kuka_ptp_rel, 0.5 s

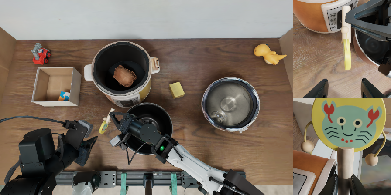R joints 54 90 42 41 -7 -102, 266 136 236, 50 86 -12, -11 20 97, 14. L joints 3 50 69 -79 22 25, 181 201 280, 50 -33 -80, -46 -88 7, 36. Camera 156 0 858, 27 1 -96, 0 -100 -1

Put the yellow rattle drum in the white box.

R: GRIP(8.8)
L: PTP_REL {A1 0.05, A2 -0.17, A3 -0.11, A4 0.18, A5 0.05, A6 0.31}
L: GRIP(36.3)
